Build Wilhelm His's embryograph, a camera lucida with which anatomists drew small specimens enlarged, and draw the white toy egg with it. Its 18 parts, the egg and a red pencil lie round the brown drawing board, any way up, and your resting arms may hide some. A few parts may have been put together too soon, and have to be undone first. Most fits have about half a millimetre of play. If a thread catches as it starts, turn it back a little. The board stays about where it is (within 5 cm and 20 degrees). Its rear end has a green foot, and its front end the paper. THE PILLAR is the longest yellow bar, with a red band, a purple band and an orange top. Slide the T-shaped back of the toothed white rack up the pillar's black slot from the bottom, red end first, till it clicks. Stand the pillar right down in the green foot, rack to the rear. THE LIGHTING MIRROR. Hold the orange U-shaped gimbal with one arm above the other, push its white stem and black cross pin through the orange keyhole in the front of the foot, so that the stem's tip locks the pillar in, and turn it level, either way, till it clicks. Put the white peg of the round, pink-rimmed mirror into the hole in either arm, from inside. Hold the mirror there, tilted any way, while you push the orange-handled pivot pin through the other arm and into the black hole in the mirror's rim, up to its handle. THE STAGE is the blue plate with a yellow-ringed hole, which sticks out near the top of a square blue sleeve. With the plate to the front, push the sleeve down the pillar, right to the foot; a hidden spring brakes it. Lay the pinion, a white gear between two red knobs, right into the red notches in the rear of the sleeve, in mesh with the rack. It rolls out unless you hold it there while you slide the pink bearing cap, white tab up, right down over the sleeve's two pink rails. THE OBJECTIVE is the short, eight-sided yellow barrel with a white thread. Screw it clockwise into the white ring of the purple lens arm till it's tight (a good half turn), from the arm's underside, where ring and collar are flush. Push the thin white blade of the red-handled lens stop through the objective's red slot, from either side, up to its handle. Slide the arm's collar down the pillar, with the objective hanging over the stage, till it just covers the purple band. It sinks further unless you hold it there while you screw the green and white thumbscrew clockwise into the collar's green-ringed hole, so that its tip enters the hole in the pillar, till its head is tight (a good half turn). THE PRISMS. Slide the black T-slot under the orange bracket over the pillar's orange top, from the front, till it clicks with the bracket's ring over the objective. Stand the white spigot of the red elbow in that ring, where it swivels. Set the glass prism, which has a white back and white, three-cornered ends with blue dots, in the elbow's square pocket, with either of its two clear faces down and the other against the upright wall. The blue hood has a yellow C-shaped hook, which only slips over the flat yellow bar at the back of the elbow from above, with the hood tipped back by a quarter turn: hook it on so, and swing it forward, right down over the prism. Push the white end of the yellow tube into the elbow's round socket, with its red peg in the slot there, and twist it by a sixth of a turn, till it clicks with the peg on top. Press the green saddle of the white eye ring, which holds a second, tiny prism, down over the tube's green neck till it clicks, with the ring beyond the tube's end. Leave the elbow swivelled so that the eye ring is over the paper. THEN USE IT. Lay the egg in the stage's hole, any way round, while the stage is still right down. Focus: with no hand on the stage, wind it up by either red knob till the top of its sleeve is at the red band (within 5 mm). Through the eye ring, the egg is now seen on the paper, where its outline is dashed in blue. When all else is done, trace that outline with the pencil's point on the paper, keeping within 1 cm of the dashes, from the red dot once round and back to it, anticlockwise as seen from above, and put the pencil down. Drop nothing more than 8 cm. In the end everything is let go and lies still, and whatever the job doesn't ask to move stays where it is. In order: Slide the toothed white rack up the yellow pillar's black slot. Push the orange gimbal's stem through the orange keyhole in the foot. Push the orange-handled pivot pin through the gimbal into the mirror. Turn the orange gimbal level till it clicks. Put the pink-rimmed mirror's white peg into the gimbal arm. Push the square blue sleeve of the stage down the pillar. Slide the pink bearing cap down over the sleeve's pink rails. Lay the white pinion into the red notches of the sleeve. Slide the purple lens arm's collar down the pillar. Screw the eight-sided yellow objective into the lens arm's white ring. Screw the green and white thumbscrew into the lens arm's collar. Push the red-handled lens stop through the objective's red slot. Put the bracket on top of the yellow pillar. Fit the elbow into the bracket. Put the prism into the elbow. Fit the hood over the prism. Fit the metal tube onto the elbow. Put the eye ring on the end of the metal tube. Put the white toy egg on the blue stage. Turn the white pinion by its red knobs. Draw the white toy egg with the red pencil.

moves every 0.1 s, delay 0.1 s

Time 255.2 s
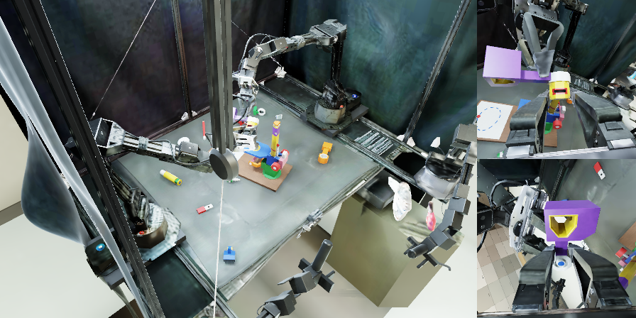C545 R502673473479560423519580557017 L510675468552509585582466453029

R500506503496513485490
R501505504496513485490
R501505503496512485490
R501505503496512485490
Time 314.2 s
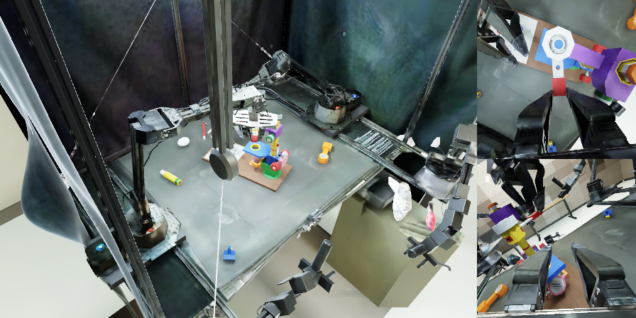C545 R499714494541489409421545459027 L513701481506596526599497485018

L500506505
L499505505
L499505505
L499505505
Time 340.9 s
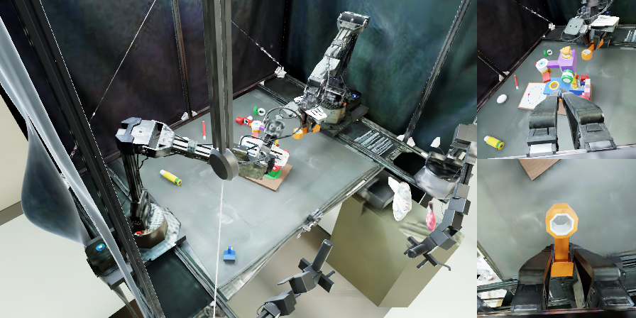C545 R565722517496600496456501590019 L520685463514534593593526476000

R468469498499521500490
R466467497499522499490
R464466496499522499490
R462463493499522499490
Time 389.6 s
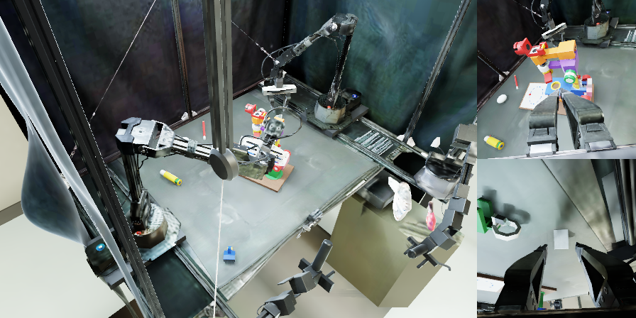C545 R546746578503597475599500513039 L520685463514534593593526476000

R501508495
R501508494499499500500
R502508494
R501506495
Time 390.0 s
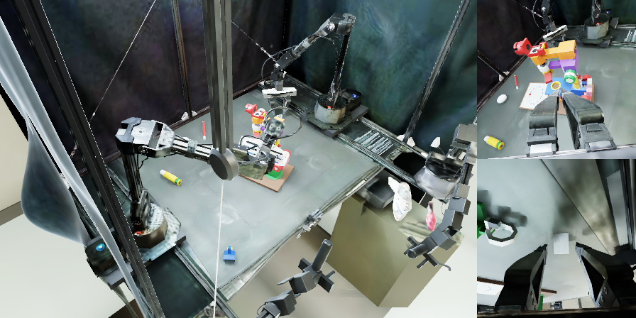C545 R546749577503597475599500513039 L520685463514534593593526476000

R501503496
R500501497
R500500497
R500500497
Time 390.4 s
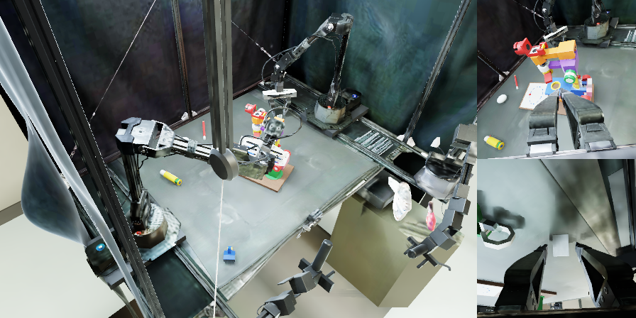C545 R547750576503597474599500513039 L520685463514534593593526476000

R500500497
hold
hold
hold
hold
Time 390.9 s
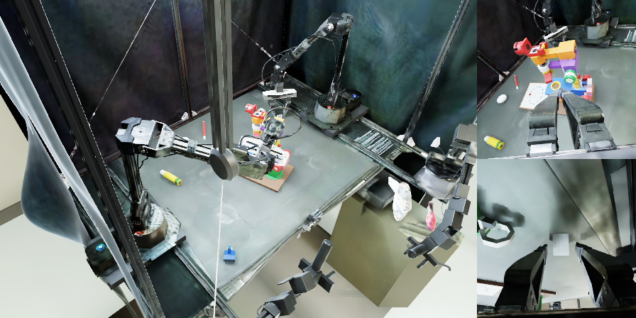C545 R547750576503597474599500514039 L520685463514534593593526476000

R500500500499500500461
R499500501500500500461
R500500501500500500476
R500500501500500500479
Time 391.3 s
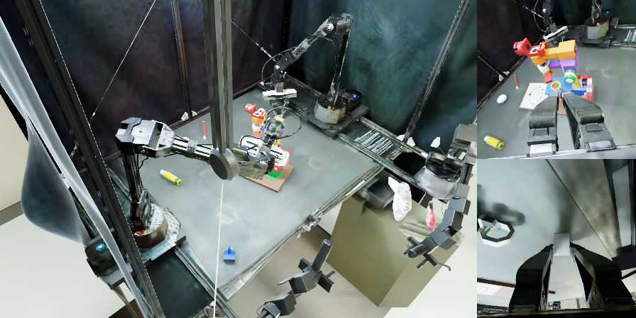C545 R547750576503596474599500514022 L520685463514534593593526476000

R500500501500500500479
R500500501500500499479
R500500501
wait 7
R502486497499499499490
R505470495498498498490
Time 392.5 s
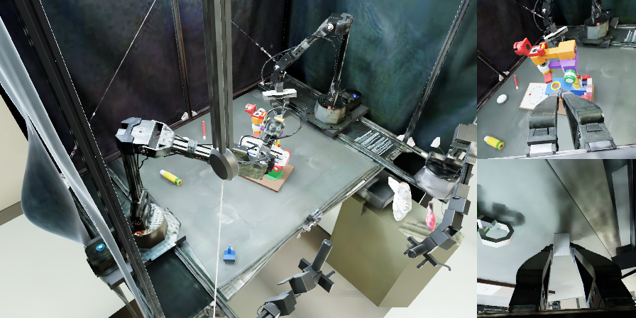C545 R547749575504596474599499514022 L520685463514534593593526476000

R501459488500490501490
R496455482501483504490
R493463476502478506490
R492470476503478507490
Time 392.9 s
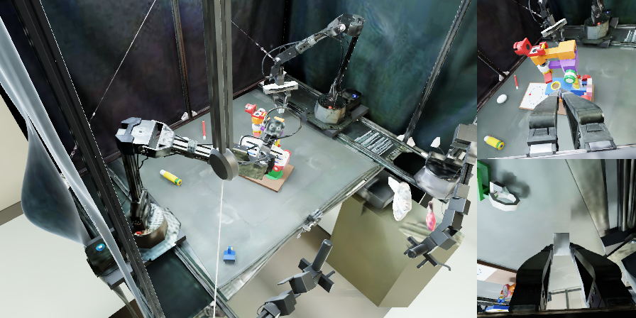C545 R547737571507596474596500526022 L520685463514534593593526476000

R494476476503477507490
R496477476502476507490
R499477476502476507490
R500476476502477507490
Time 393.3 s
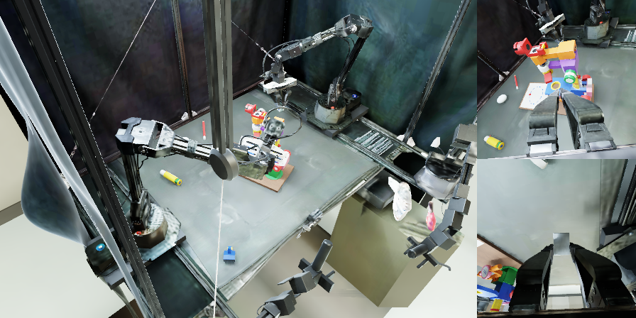C545 R546729563507598479585505552022 L520685463514534593593526476000

R502476475502477506490
R503476476501476506490
R502477478501476506490
R501477480501477507490
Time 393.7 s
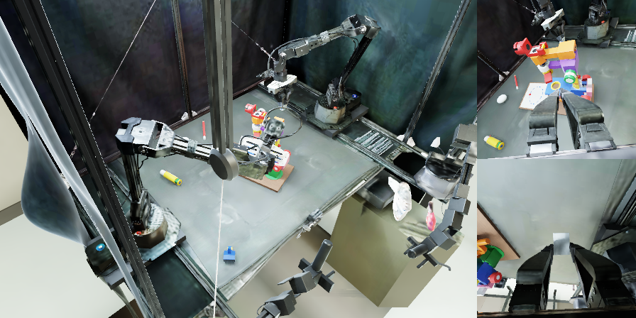C545 R547722555506598483567508574022 L520685463514534593593526476000

R500477481501477507490
R499478482501477506490
R497478483501477506490
R497479484501477506490
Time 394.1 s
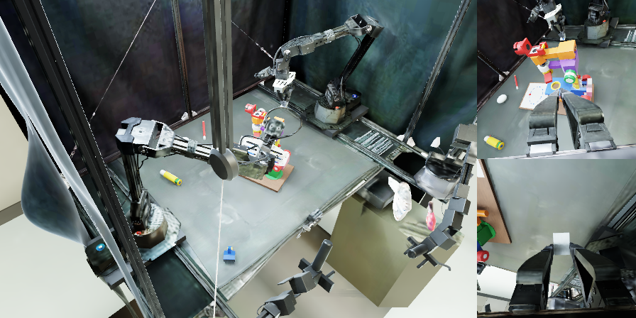C545 R548715549504599487544510589022 L520685463514534593593526476000

R496478485501477505490
R495479485502477505490
R494479485502477505490
R494479485501476505490
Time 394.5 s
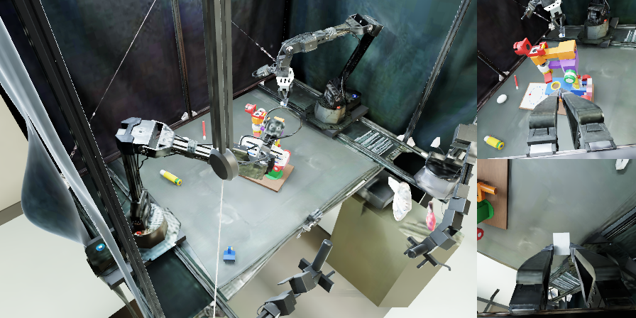C545 R547708545502599490517510598022 L520685463514534593593526476000

R493480485501476504490
R493480485501477504490
R492480485502477504490
R492481486502477504490
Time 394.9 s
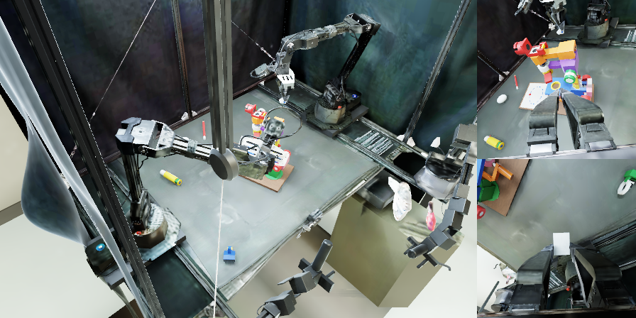C545 R544702541500600492488508599022 L520685463514534593593526476000

R491481486502477504490
R491481485502476504490
R491480484501476504490
R491481485502477503490
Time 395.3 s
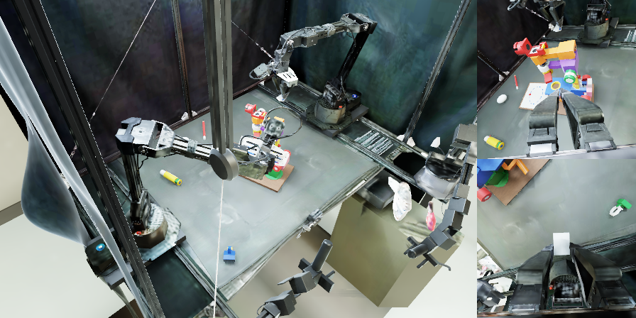C545 R541696537499600495461504592022 L520685463514534593593526476000

R490481485502477503490
R490482484502477503490
R489482484502477503490
R489482484502477503490
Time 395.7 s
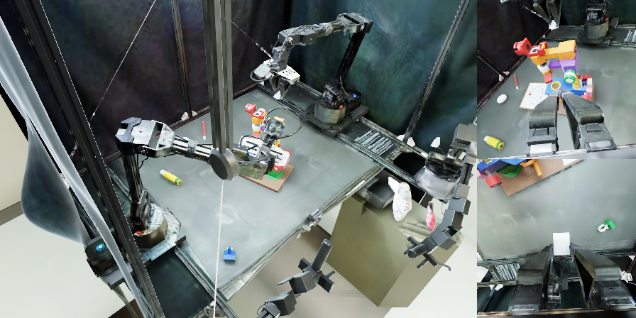C545 R538691532497600498436499577022 L520685463514534593593526476000

R489482484502476503490
R490483484502477503490
R490483484502477502490
R489484483503477502490
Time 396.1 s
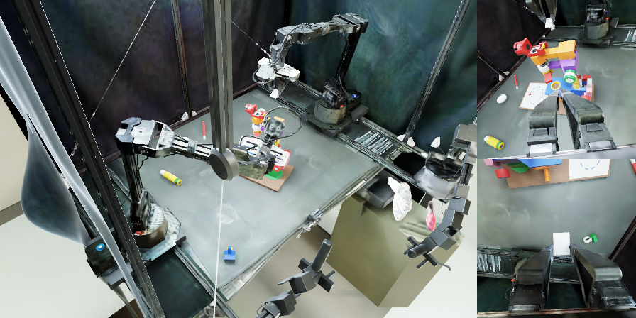C545 R534686528495600501417496556022 L520685463514534593593526476000

R489484483503477502490
R490485482503476502490
R490485483502477502490
R490485482502477502490
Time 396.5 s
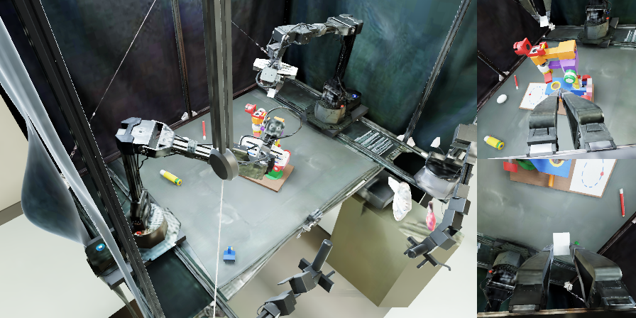C545 R530682523494600504405493530022 L520685463514534593593526476000

R490485482503477502490
R491486482503477502490
R492487482503477502490
R492486481503477501490
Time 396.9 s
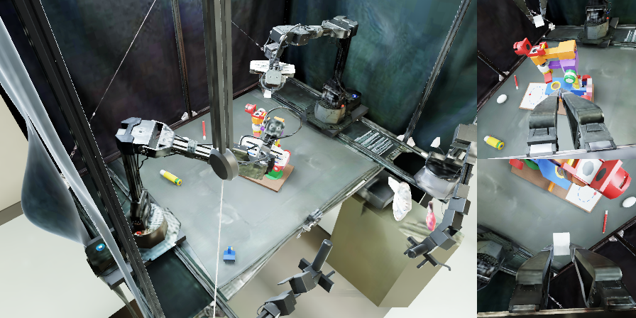C545 R525678517491599506400491502022 L520685463514534593593526476000

R493487481503477501490
R494487481503476501490
R494487481503477501490
R495488481503477501490
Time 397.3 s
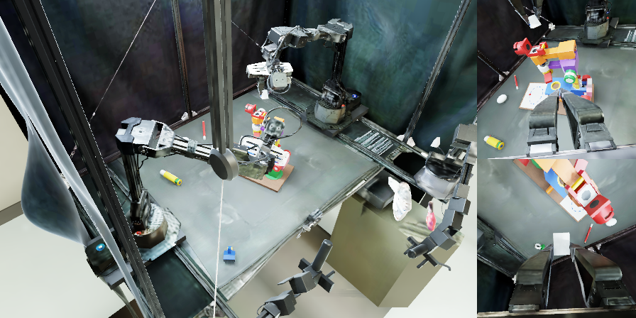C545 R522676511489599509404492473022 L520685463514534593593526476000

R496488481503477501490
R497488480503477501490
R498489480503477501490
R498490480503477501490
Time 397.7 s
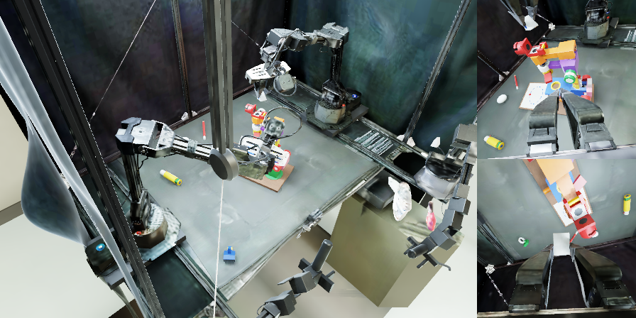C545 R519673505487599511415494447022 L520685463514534593593526476000

R499490480503476501490
R499491481503477501490
R497496481503477501490
R496498482503478502490
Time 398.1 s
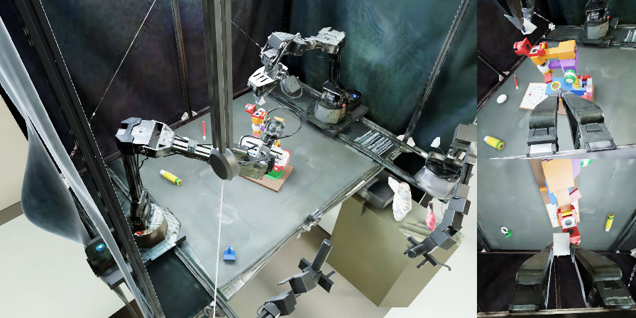C545 R517673499484598512433498425022 L520685463514534593593526476000

R497497487501485502490
R500500493500492501490
R500502498499496501490
R501504500499496500490
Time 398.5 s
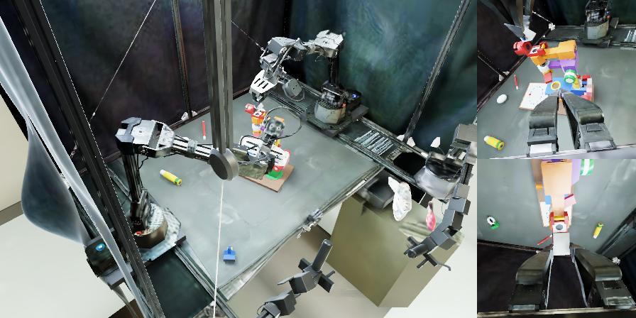C545 R515674495482598512446500416022 L520685463514534593593526476000

R502505502500497500490
R503502502
R504500503499497500490
R503499504499497500490
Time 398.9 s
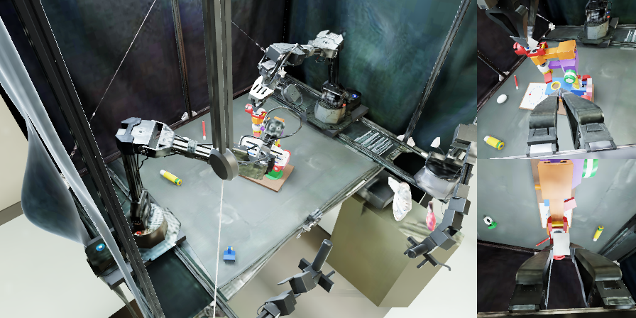C545 R515679495482598513447502415022 L520685463514534593593526476000

R504496503
R504494503
R504494503
R504494503
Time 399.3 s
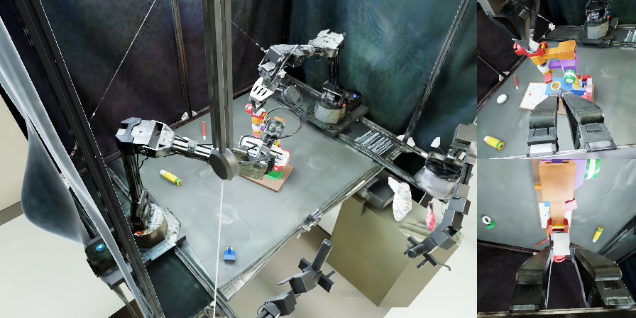C545 R515680495482597513449502414022 L520685463514534593593526476000

R504494503
R504494503
R503494503
R502495502
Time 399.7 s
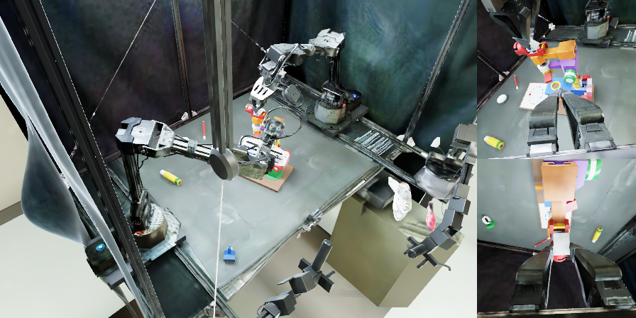C545 R515679495482598512449501414022 L520685463514534593593526476000

R501497501
hold
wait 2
R500502500501500501490
R499505499503501502490
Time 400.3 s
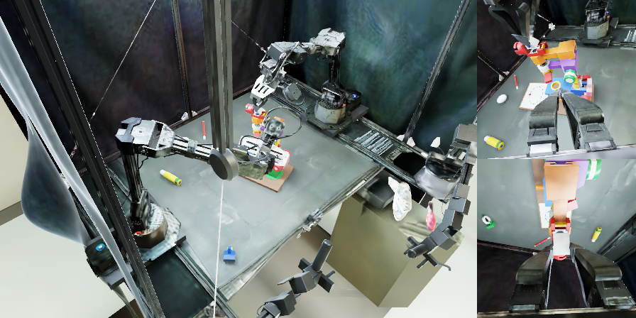C545 R516679496482598512450501414022 L520685463514534593593526476000

R498505500503501502490
R498506499
R498506498
R499505498501501501490
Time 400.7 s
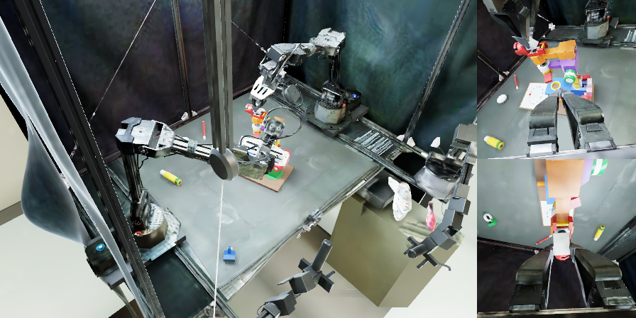C545 R515680497480597514449502414022 L520685463514534593593526476000

R499505499
R499506499
R500506499
R500505498
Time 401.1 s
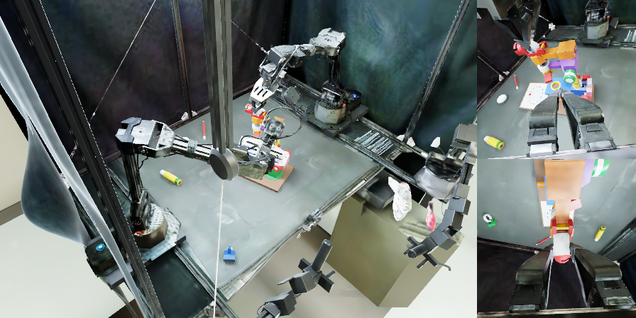C545 R515681497480597515449503414022 L520685463514534593593526476000

R500504499
R500504499
R500504498
R500504499
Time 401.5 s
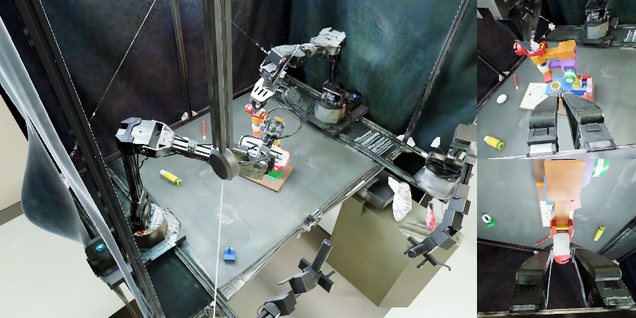C545 R515681497480597514449502414022 L520685463514534593593526476000

R500505498
R500504498
R500504499
R500504499
R499503499
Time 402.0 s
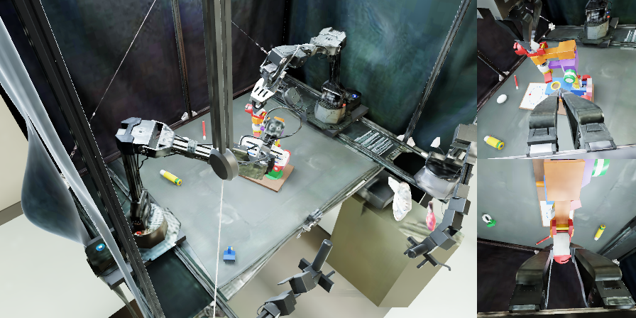C545 R515681497479597515448502415022 L520685463514534593593526476000

R500503499
R500503499
R499503499
R500503499
R500502499
R499502500
R500502499
R500502499
R500502499
R500503498
R499503497500498500490
R500503497
R500504498
R500504499
R500504500
R501504500
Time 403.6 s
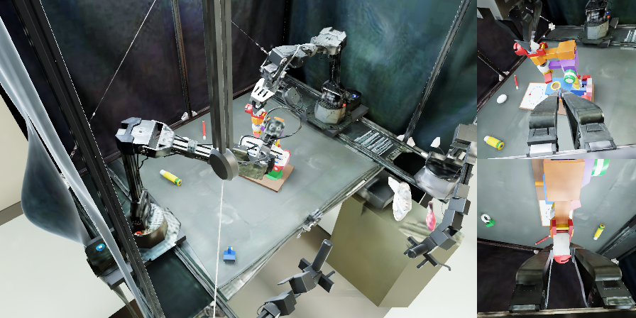C545 R515681496478597514448501414022 L520685463514534593593526476000

R501504501
R501504499
R501504498
R501504498
